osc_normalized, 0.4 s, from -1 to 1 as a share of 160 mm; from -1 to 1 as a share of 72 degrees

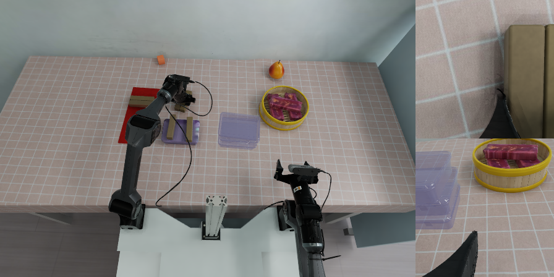R 169 -305 124, 91 -3 -40, -6 -100 -5, 100. L 534 141 13, 32 -8 -94, -27 -96 -1, 52. Camera -183 18 999, 46 0 -89, 1 -100 1

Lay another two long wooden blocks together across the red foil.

[0.000, 0.000, 0.000, 0.000, 0.000, 0.000, -1.00, -0.006, 0.003, 0.197, 0.000, 0.000, 0.000, 0.18]
